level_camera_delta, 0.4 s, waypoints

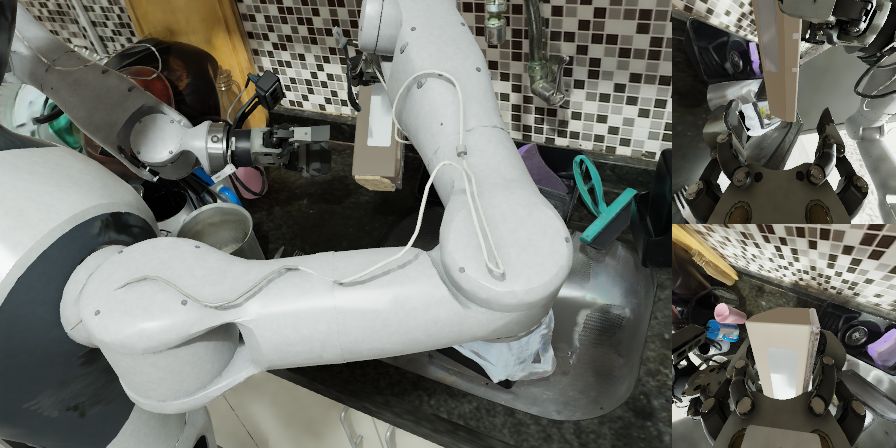R -28 474 797, -18 70 70, 95 30 -5, 80. L -122 513 715, 98 19 0, 16 -82 -54, 95. Camera 731, -15 68 72, 98 21 0

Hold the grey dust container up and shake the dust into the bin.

R497493505503499502459 L535506498500500500499
